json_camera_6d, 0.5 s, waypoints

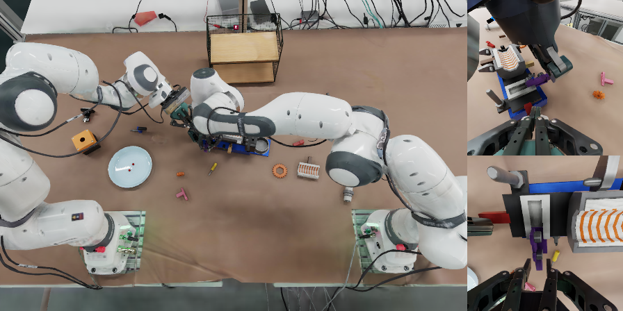R -113 -30 1041, -5 62 78, 97 21 -11, 28. L -169 -116 1075, 56 67 50, -64 73 -25, 0. Camera 1055, -2 -33 -94
{"right": {"position": [-0.113, -0.030, 1.041], "rotation": [0.233, -0.755, 0.613, 0.971, 0.210, -0.111], "gripper": 0.028}, "left": {"position": [-0.169, -0.116, 1.075], "rotation": [0.529, 0.175, -0.830, -0.639, 0.726, -0.254], "gripper": 0.000}}

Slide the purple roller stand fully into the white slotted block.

{"right": {"position": [-0.115, -0.014, 1.039], "rotation": [0.234, -0.826, 0.514, 0.972, 0.209, -0.106], "gripper": 0.028}, "left": {"position": [-0.166, -0.119, 1.090], "rotation": [0.527, 0.185, -0.829, -0.640, 0.728, -0.245], "gripper": 0.000}}
